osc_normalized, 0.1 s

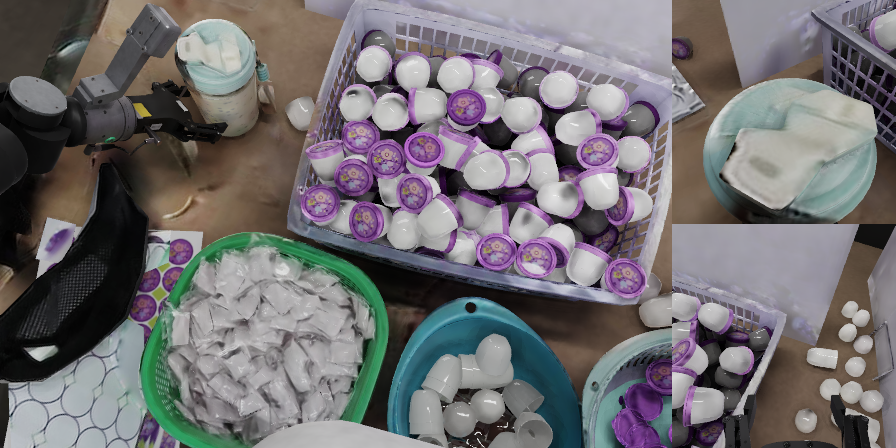R 475 -330 221, 80 19 -57, 26 -97 4, 70. L 519 342 63, 56 -42 -71, -60 -80 0, 70. Camera 114 54 900, 32 7 -94, 23 -97 0

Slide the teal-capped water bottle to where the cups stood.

[0.000, 0.000, 0.000, 0.000, 0.000, 0.000, -1.00, 0.001, -0.003, 0.000, 0.000, 0.000, 0.000, -1.00]
